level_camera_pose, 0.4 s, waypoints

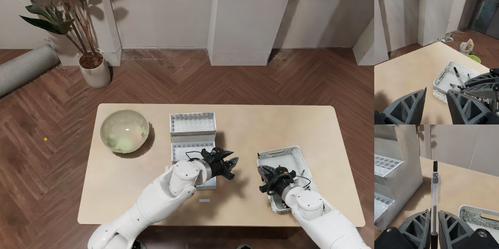R 292 1113 446, -38 53 76, 90 1 44, 8. L 169 1031 455, 72 47 51, 64 -17 -75, 25. Camera 1300, 0 87 50, 100 0 0
R573778361462553576590501544008 L542758364572547551564483425025

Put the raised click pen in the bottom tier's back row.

R566778364454541579587502550000 L545758364574548547561480423024
